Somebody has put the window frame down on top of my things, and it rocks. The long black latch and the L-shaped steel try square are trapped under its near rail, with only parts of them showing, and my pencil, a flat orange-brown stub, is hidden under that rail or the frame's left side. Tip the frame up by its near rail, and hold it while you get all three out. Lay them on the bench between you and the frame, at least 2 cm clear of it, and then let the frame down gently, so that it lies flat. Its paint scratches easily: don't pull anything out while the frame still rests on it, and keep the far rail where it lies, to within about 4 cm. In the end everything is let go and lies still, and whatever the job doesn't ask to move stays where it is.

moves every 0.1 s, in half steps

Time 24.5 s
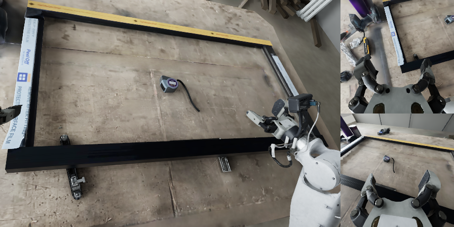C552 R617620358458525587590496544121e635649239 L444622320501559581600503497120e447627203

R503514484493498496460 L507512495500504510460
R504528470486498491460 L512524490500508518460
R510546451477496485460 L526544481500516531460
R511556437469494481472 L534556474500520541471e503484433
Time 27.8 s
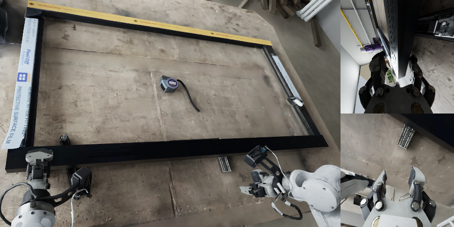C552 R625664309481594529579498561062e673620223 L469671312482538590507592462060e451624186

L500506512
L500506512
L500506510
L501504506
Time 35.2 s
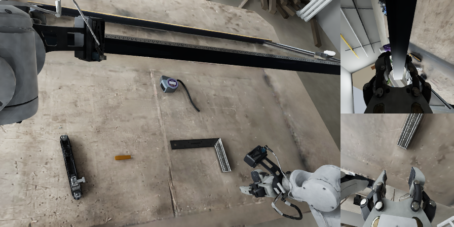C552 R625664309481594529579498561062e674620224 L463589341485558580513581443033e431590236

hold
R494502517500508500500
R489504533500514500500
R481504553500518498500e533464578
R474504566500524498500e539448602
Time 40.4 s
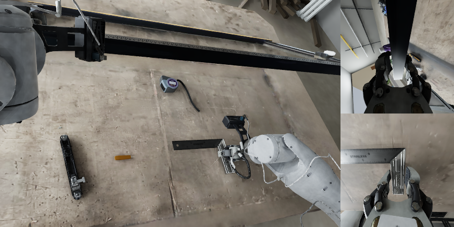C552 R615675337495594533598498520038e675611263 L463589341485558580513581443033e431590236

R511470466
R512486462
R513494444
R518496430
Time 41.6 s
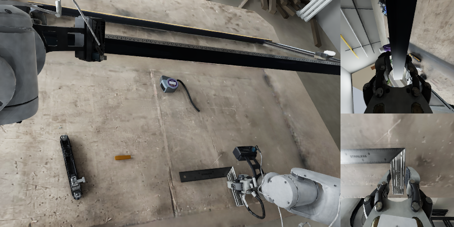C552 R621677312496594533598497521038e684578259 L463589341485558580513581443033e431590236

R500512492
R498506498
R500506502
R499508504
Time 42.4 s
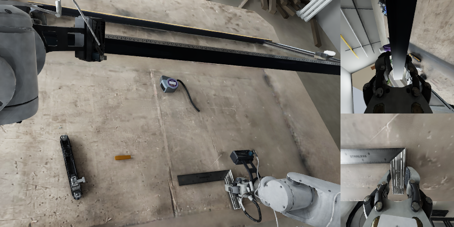C552 R621681311496594533598497521038e684582258 L463589341485558580513581443033e431590236

R499500504502500500517
R500500502502500500515
hold
hold
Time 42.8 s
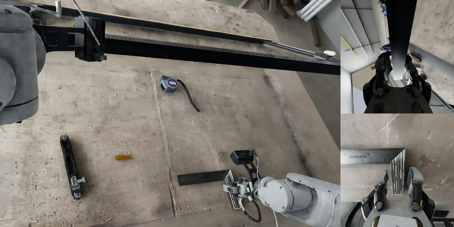C552 R621681311496594534598497521054e684582258 L463589341485558580513581443033e431590236

hold
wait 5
R493470503
R489442504500498500500
R451432523504488501500
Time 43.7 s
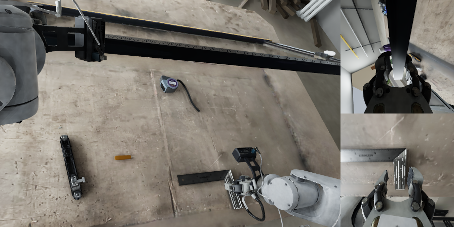C552 R619674311495594534597497523054e683580259 L463589341485558580513581443033e431590236

R416440534504480501500
R380458537503482505500e455734491
R347462553507476507500e414712552
R320466562509468508500e386666597
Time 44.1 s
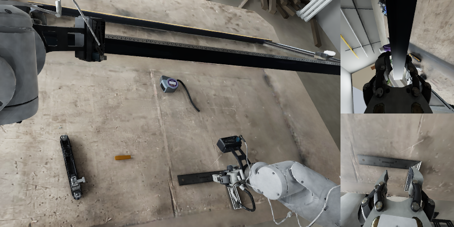C552 R605670315492594533594497533054e679607257 L463589341485558580513581443033e431590236

R318472561509466508500e377614616
R336478553507472506500
R361488543505476503500
R359492531503480505500
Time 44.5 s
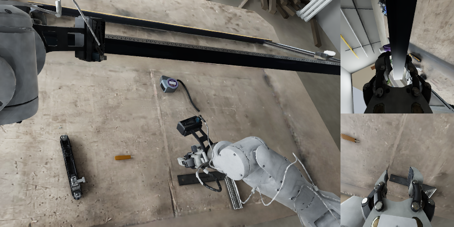C552 R569666327481592535585498553054e653625278 L463589341485558580513581443033e431590236

R361496523501484504500e395506575
R357496510501490504500e392496570
R360494508505494503500
R359498492503498505500
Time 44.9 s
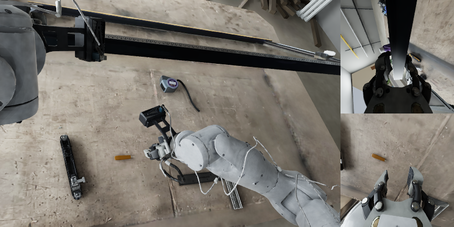C552 R541666329476591535582500558054e631627290 L463589341485558580513581443033e431590236

R361500482501504506500
R363502472501508506500
R362502468501510506500e377494504
R364504464499512506500e377494491
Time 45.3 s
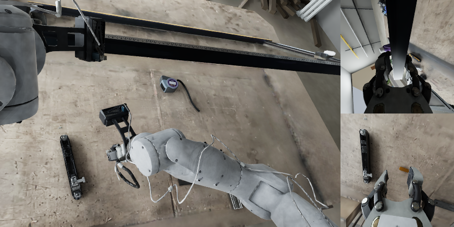C552 R518666324474589536585503553054e610627292 L463589341485558580513581443033e431590236

R366502465501512506500
R384502466501510506500
R399504465497510505500
R427506477497508504500
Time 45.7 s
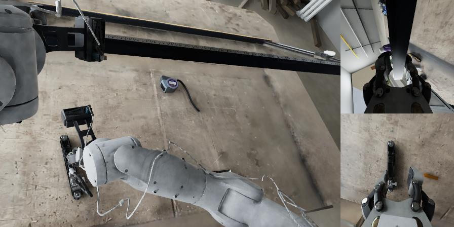C552 R493667318473588539589507546054e587628284 L463589341485558580513581443033e431590236

R445504481497506504500
R475502493
R491500494
hold
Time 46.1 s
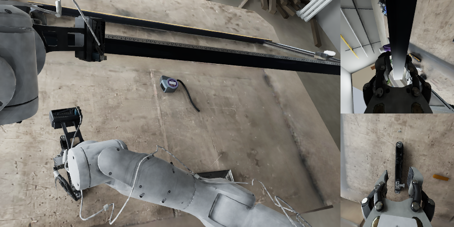C552 R488667316473588539590508544054e581628279 L463589341485558580513581443033e431590236

hold
hold
R498522502
R495538505
R498536502
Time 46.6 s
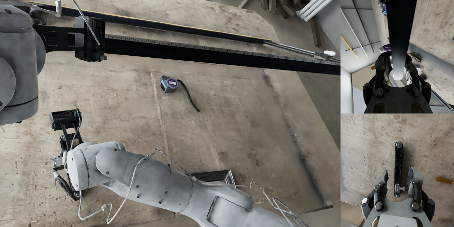C552 R487671317473588540590508544054e581629278 L463589341485558580513581443033e431590236

R498526500
R496524501
R498524502e491514474
R498520500e491514474
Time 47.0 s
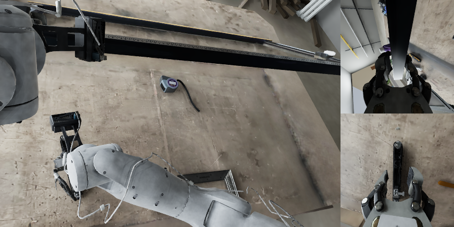C552 R487676318473588540590507544054e580631274 L463589341485558580513581443033e431590236

R497518495
R498514500500500500488
R498512502500500500488
R496514499500500500492
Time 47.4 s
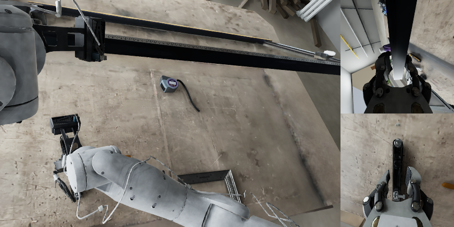C552 R487679318473588540590508543043e579632272 L463589341485558580513581443033e431590236

R498512500
R498506498498500500460
R500504500498500500460e496504489
R500502500500500500470e498504489
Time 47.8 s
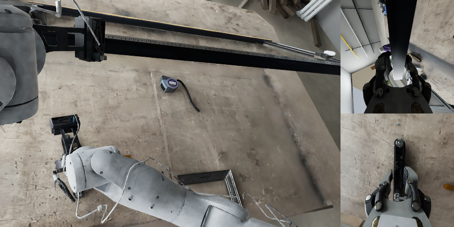C552 R487680318473588540590508543028e578632271 L463589341485558580513581443033e431590236

R499502496500500502472
R499502496500500500472
R500502498500500500472
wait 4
R504482499
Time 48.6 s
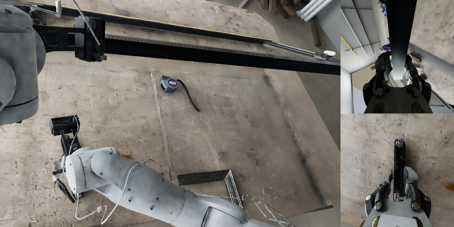C552 R487680317473588539590508543028e579633271 L463589341485558580513581443033e431590236

R504462499498498500490
R523450488502488500490
R539450479504478503490
R534470484504482501490
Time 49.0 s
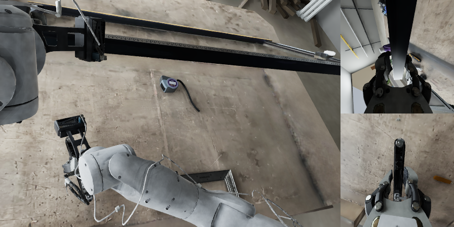C552 R492673314470589536586508551028e586635275 L463589341485558580513581443033e431590236

R537484479502482502490
R550490467502476502490e562530496
R555496468502476500490e564528495
R552496466500476502490
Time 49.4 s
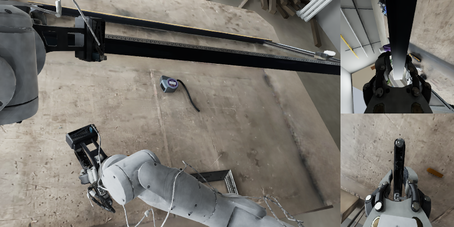C552 R502672308465588531576508565028e598639275 L463589341485558580513581443033e431590236

R556494464500474502490
R553494468500476500490
R553492470502476502490
R556492466502474502490e581490523
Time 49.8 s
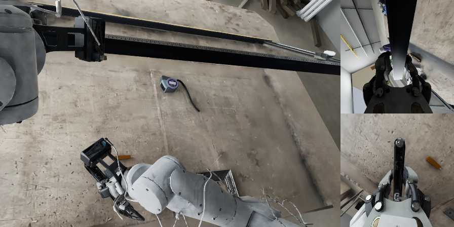C552 R513672301459588523562509578028e612641275 L463589341485558580513581443033e431590236

R555496470502478502490e580482530
R556494475504476501490
R553496472502474500490
R546498473502478500490
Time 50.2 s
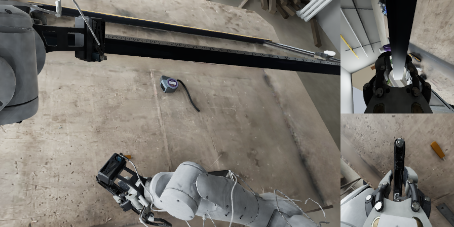C552 R523672295457589516549508587028e625639278 L463589341485558580513581443033e431590236

R527496487502490502490e542474523
R514506491502494502490e534472525
R513514498504492501490
R511518494502492500490
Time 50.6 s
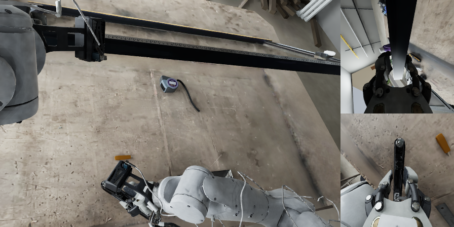C552 R528674292455588514543508590028e633636280 L463589341485558580513581443033e431590236

R509514496
R507512493500496500490e516486511
R503504496e511482518
R499502504
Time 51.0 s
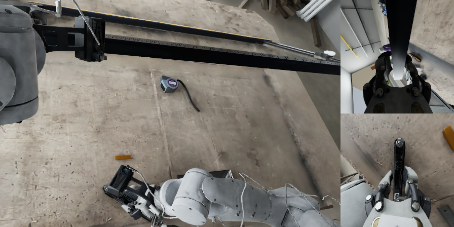C552 R529678291455589512541508591028e635634281 L463589341485558580513581443033e431590236

R497506505
R497510504
R498512502
R498506502e504490511
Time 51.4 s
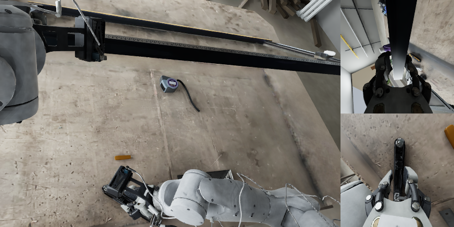C552 R529680291455588512541508591028e636634281 L463589341485558580513581443033e431590236

R498502502502500502518e503488513
R499500504502500500518
R502500502500500500516
R502500502500500500505
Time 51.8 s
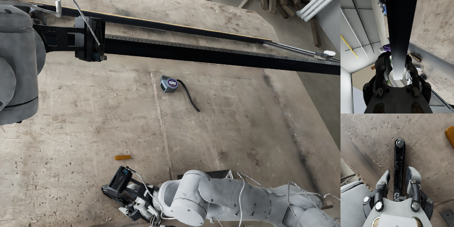C552 R529680291454588512540508591045e636632283 L463589341485558580513581443033e431590236

hold
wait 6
R500474500
R500448500
R491432514502492500500
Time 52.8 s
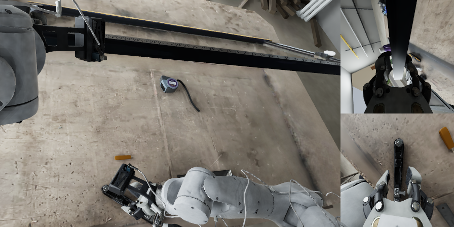C552 R530675291455589512540508591046e636630285 L463589341485558580513581443033e431590236

R486434528504484499500
R481456553507472497500e479452553
R480478569507464493500e476444556
R481492596510456490500
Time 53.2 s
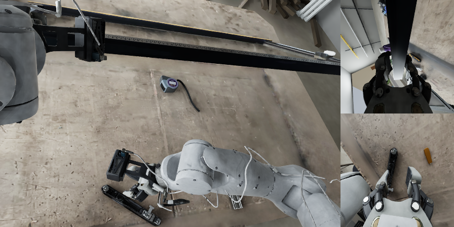C552 R528669300457590506523505597046e633623293 L463589341485558580513581443033e431590236

R475494603510450490500
R478496600508454489500
R480496588506460489500e445444540
R483496564506470493500e455448532
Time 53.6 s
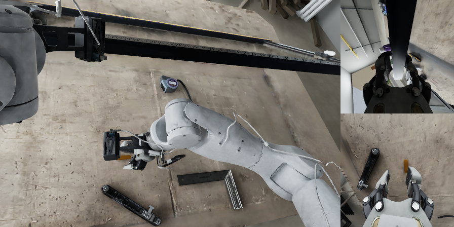C552 R523669319464593496486499599046e622613301 L463589341485558580513581443033e431590236

R486494550507478495500
R490496520503488496500
R491496504
R495496495
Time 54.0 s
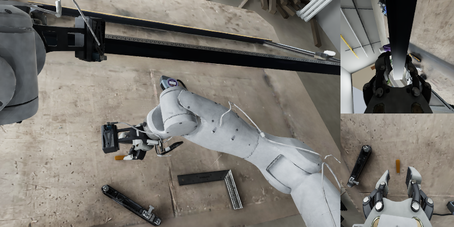C552 R523669324467594495480498598046e618609303 L463589341485558580513581443033e431590236

R495496495
R495496495
R495496495
R495498495
R496498497
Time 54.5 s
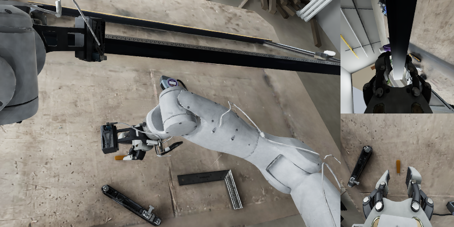C552 R522668324466594495479498598046e618609303 L463589341485558580513581443033e431590236

hold
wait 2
R496522499
R494538499
R498538498
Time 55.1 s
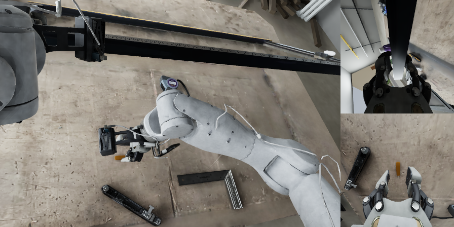C552 R521671324466594495479497598046e617610303 L463589341485558580513581443033e431590236

R498530500
R498528500
R498528498e498498502
R498524500e498496502
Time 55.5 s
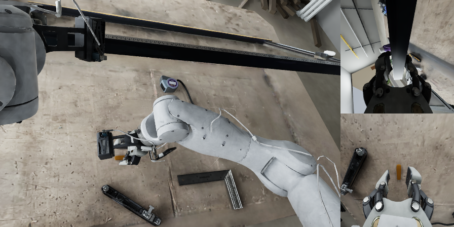C552 R521677323466594495479498598046e616612302 L463589341485558580513581443033e431590236

R499518504
R499516504500502500483
R500516500500500500483
R500518500500500500488
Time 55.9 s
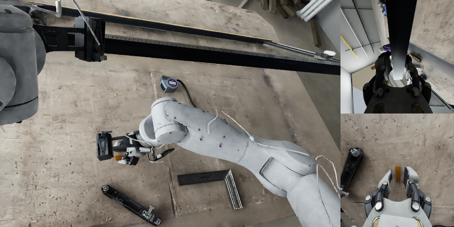C552 R520680324466594495479497598030e616612302 L463589341485558580513581443033e431590236

R498516500
R500510500500502500471
R502506500500500500471
R502506500500500500483
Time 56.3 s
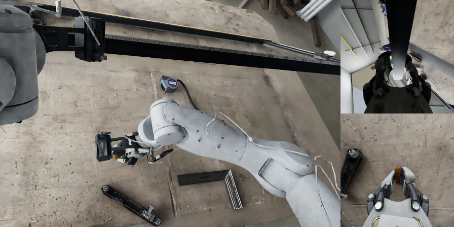C552 R520681324466594495479497598013e615612302 L463589341485558580513581443033e431590236

R502504500500500500488
R504504501500502500488
R504504501500502500488
R504504501
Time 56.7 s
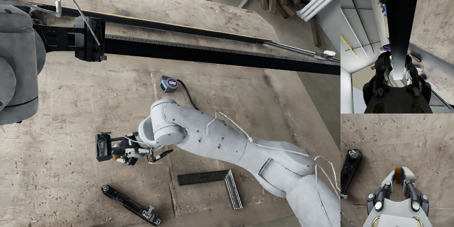C552 R520681324465594495479497598013e616612302 L463589341485558580513581443033e431590236

R504504501
R504504501
R504504501
R504504501
R504504501
R504504501
R504504501
R504504501
R504504501
R504504501
R504504501
R504504501
R506484499
R506464499
R525452489
R543454480
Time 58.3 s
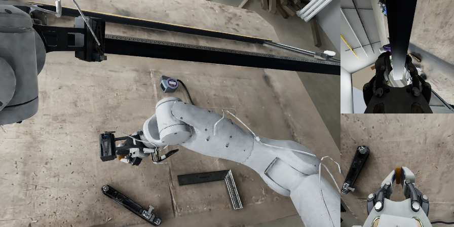C552 R524675321466594495479498598013e620611303 L463589341485558580513581443033e431590236

R540472484
R541484480
R553490472
R566496466e569486490
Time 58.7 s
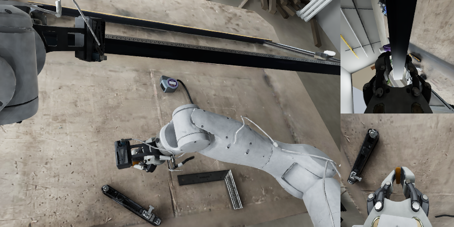C552 R534673316466594495479497598013e631610301 L463589341485558580513581443033e431590236

R539496479e542484496
R539498479
R546496475
R552500474
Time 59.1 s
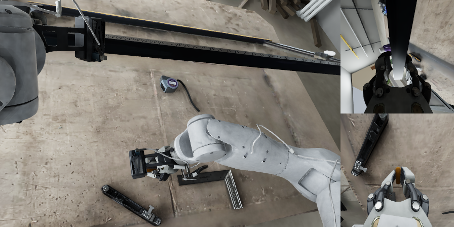C552 R542673312466594495479497598013e640608299 L463589341485558580513581443033e431590236

R532500482
R521510488
R514520491
R514522491
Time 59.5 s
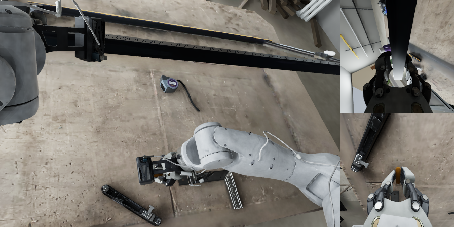C552 R547676309466594496479497598013e645609297 L463589341485558580513581443033e431590236

R512516492
R509512494
R505506497
R500506498
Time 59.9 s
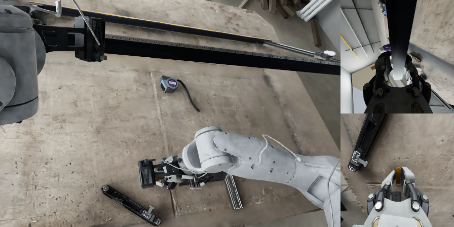C552 R549678308466594495479497598013e647609296 L463589341485558580513581443033e431590236

R498508500
R500514500
R498514500
R498508500
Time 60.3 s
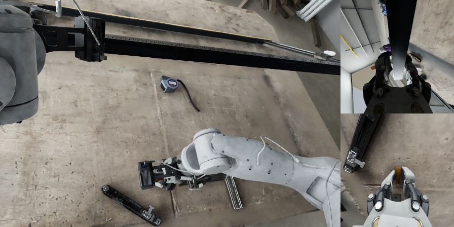C552 R549681308466594496479497598013e647610295 L463589341485558580513581443033e431590236

R496502499500498500520
R498500500500500500520
R498500500500500500517
R500502498498500500505
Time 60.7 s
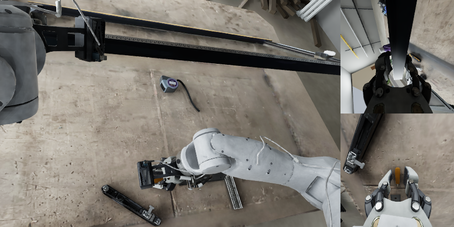C552 R549681309466594496479497598031e646610295 L463589341485558580513581443033e431590236

hold
hold
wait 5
R500478498 L502514492
R498454500502500500500 L504526482502500500490
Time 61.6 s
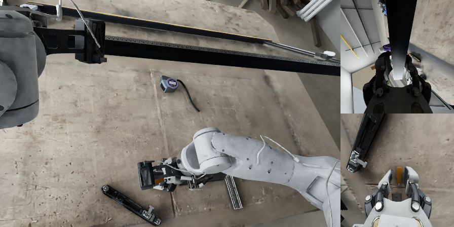C552 R549679308467594494479498598032e647610295 L463590340485558580513582444033e430590235

R478446510514498509500 L506544473
R462456515525498517500 L506556469504500501490e481484441
R459476510527498520488 L505566464e481482435
R462490507523498517488 L506572460502500502490
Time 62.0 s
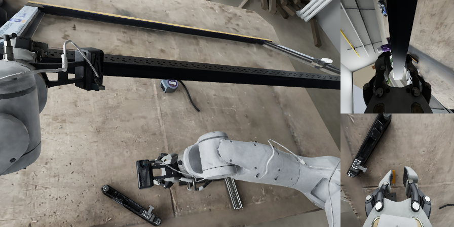C552 R543672310457590509479480596025e647609295 L464600334485554583513584447034e427589225

R473498503516500511491 L504558470
R471500502514498511500 L504560470502500502490
R463502503516498511500 L504564470
R461506502516498511500 L505574466502500500490
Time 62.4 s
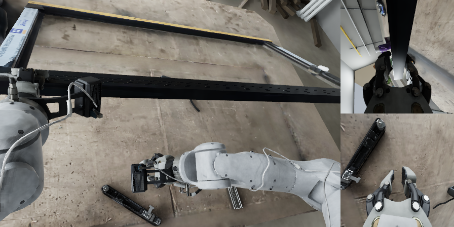C552 R537673312450584520481467593020e646612294 L465611329484551584512586450034e426588216

R465508501509498508500 L505578466502500500490
R473512503503500505500e482522496 L507580467502500500490
R476512507e482522496 L507582467
R483508503 L505554476
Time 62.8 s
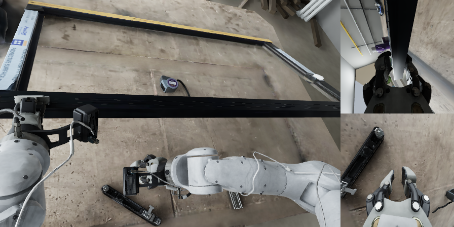C552 R532676312448583522482464592020e643615294 L466625324484549586511587452034e426588211

R491498502 L504554478500500502490
R495494503 L504562480
R495494503 L508580473502500500490
R495494503 L506556479
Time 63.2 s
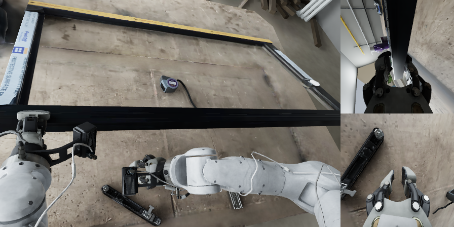C552 R532676312448583522482464592020e643616294 L467635321483546587510589455035e426590209

R495494503 L506560479
R498496502 L504566482502500500490
L506582479502500500490
L506558481
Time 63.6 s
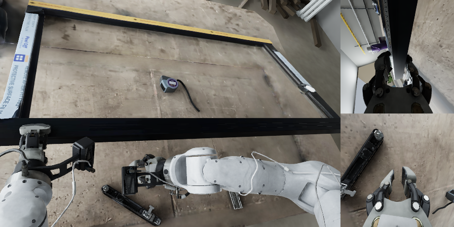C552 R532676312448582522482464592020e643616294 L467646318483544588509590457036e427594208

L507560483498502500490
L503566486502500502464
L506574483502500500464
L508578481500500500464
